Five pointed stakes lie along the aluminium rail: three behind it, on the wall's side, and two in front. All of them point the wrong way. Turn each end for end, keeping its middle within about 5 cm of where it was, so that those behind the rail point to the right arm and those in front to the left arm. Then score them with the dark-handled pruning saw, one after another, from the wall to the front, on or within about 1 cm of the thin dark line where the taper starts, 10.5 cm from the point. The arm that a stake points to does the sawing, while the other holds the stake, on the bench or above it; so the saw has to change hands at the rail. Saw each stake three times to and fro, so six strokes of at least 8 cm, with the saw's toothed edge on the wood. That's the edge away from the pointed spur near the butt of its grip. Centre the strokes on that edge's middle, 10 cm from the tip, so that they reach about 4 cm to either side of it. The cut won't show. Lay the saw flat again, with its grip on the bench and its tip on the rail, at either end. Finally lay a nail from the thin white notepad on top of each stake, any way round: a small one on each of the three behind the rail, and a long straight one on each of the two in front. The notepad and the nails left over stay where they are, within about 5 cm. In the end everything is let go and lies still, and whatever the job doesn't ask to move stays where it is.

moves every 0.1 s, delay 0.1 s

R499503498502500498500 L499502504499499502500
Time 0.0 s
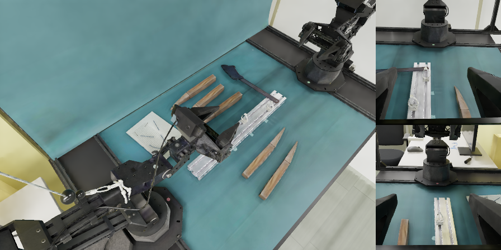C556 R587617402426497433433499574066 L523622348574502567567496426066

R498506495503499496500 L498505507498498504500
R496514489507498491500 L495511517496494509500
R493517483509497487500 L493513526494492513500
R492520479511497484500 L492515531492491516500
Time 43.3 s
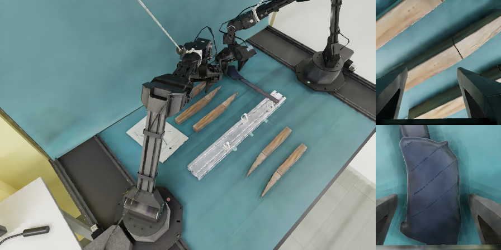C556 R547694458512597480410503457065 L507680417498600495599503511046

L493495511502521499500
L494495511502521499500
L494495511502521499500
L494495510502521499500
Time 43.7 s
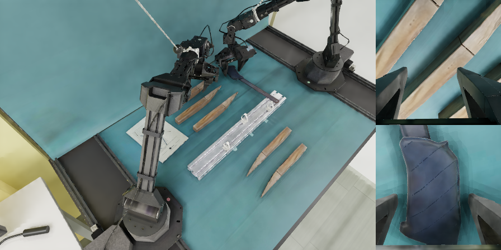C556 R547694458512597480410503457065 L504679419498600496599501483046

L494495510502521499500
L494496510502521499500
L494495510502522499500
L495495510503521499500
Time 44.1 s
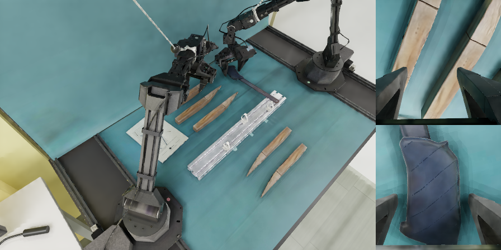C556 R547694458512597480410503457065 L502679421498600496590500457046

L494495510503520500500
L497496509502514500500
L497495509502514499500
L496496509502517499500
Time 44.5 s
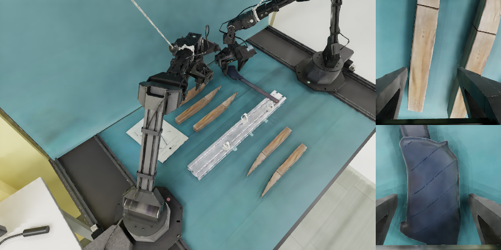C556 R547694458512597480410503457065 L500679423498600496578499438046

L497495509502514499500
L498496507502510499500
L500496506502505499500
L501497505502503499500
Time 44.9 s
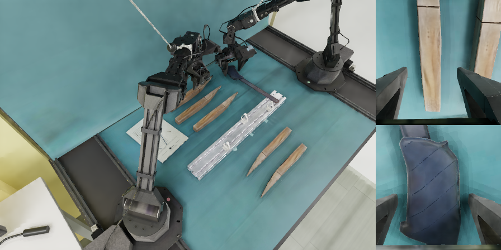C556 R547694458512597480410503457065 L499678424498600496568499426046

L501497505
L502496505
L502496505
L502496505
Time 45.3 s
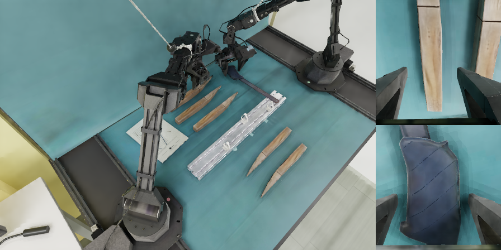C556 R547694458512597480410503457065 L498678424498600497567499426046

L501497504
L501498502
hold
hold
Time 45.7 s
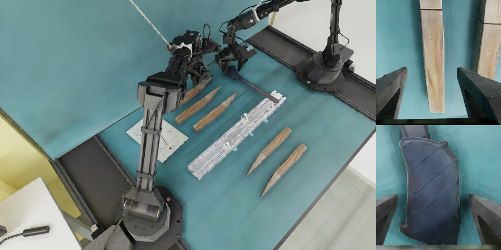C556 R547694458512597480410503457065 L499678425499600498566499425046

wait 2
R500500500499500500460
R500500500499500500460
R500501501500500500460
R500501501500500500460
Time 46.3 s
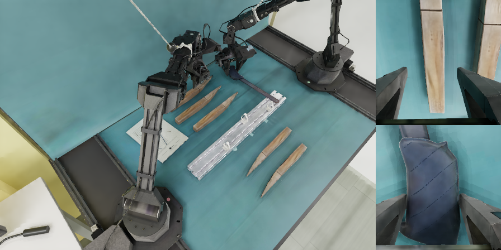C556 R547694458512597480410502457047 L499678425499600498566500425046

R500500501500500500460
R500500501500500500460
R500493501 L497509497
R501485500499500499490 L494519495
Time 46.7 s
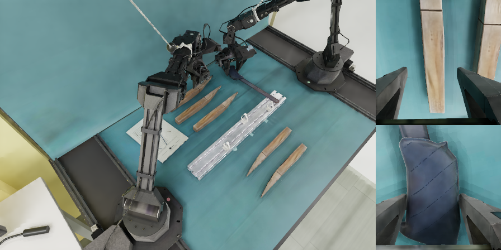C556 R547694458512597480410503457047 L499678425499600498566500425046

R500471500 L493530492
R498460500499501500490 L492532492500499501500
R496456500498501501490 L493531492
R497455500 L495525493
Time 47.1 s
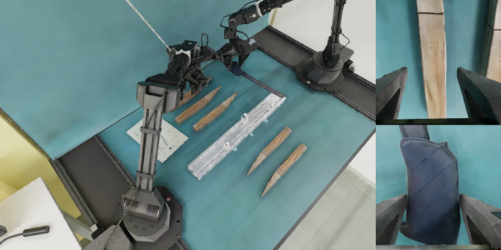C556 R549685457515596478410504456047 L497687424499600499566500425046

R497454500498501501490 L496520495
R497453499 L497519496
R497467500 L497516495
R497468497500503505490 L497511495
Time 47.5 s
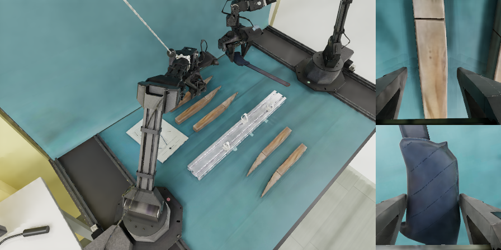C556 R549671456516596476410504456047 L497692423499600501566501425046

R498465495500505508490 L497508495
R499468491502506514490 L497507495
R501477487503507518490 L497507495
R502485483504508520490 L497507495
